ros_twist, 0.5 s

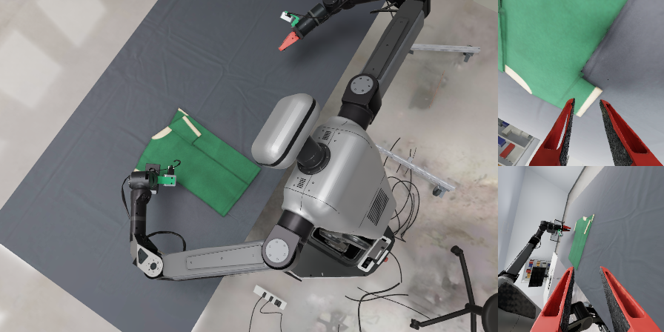R 320 -391 219, 40 84 -38, 24 -49 -84, 36. L 514 245 66, 17 -14 -98, -40 89 -20, 36. Camera 104 248 1363, 9 -17 -98, -87 -49 0

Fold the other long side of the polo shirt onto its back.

right_twist: {linear: {x: 0.000, y: 0.000, z: 0.000}, angular: {x: 0.00, y: 0.00, z: 0.00}}
right_gripper: {position: 0.036}
left_twist: {linear: {x: 0.033, y: 0.038, z: -0.040}, angular: {x: 0.38, y: -0.09, z: -0.65}}
left_gripper: {position: 0.036}
